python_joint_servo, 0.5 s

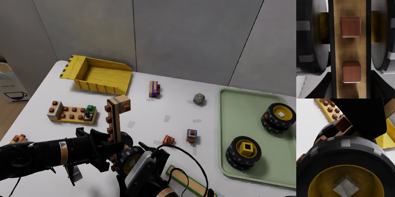R joints 75 110 -36 31 -53 -47, 198 86 128, 61 72 -32, 75 -40 52, 99. L joints -14 66 -12 64 -36 119, 223 132 166, 57 -69 -46, 61 72 -32, 31. Camera -20 -9 693, 61 14 -78, 22 -97 0
right.servo_j([1.302, 1.911, -0.626, 0.543, -0.921, -0.819])
right.gripper.move(0.099)
left.servo_j([-0.241, 1.157, -0.207, 1.120, -0.627, 2.071])
left.gripper.move(0.031)

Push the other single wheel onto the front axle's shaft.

right.servo_j([1.315, 1.892, -0.602, 0.552, -0.922, -0.820])
right.gripper.move(0.100)
left.servo_j([-0.242, 1.154, -0.205, 1.113, -0.615, 2.077])
left.gripper.move(0.000)
